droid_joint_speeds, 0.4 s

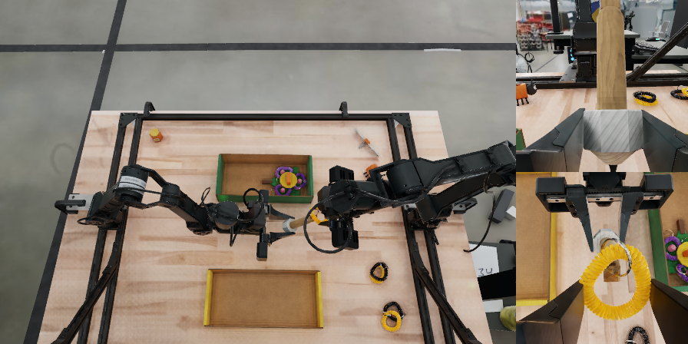R joints 13 78 72 -55 8 12, -47 -140 230, 3 53 -85, 100 -4 1, 44. L joints -6 127 50 74 -5 0, -46 -69 120, -3 -100 -4, -100 3 0, 36. Camera -301 6 1047, 41 1 -91, 0 -100 -1

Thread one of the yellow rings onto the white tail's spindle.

[-0.06, 0.21, -0.23, 0.44, -0.03, -0.05, 1.00, 0.00, 0.00, 0.00, 0.00, 0.00, 0.00, 1.00]
